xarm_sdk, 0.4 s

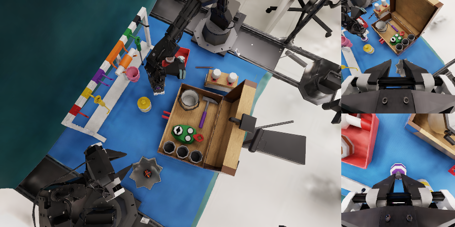R 111 -86 41, 0 0 -100, -62 78 0, 15. L 1 254 281, -35 -62 -70, -87 49 0, 31. Camera -118 201 891, 12 -22 -97, -87 -49 0
right.set_servo_cartesian([110.5, -86.4, 41.5, 180.0, 0.0, -141.3])
right.set_gripper_position(186)
left.set_servo_cartesian([1.0, 254.1, 280.6, 179.7, -45.4, -119.4])
left.set_gripper_position(387)

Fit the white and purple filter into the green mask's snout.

right.set_servo_cartesian([110.5, -86.6, 56.6, 179.9, 0.0, -141.3])
right.set_gripper_position(15)
left.set_servo_cartesian([1.0, 254.2, 280.6, 179.7, -45.4, -119.3])
left.set_gripper_position(400)
